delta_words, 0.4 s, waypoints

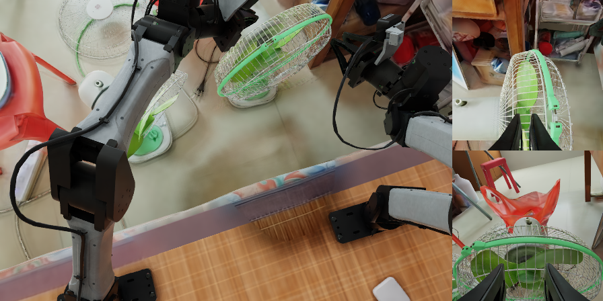R 239 662 394, -61 18 77, 79 26 56, 33. L 49 632 431, 76 49 42, 48 1 -88, 9. Camera 817, 0 97 24, 100 0 0

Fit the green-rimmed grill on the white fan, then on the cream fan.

done
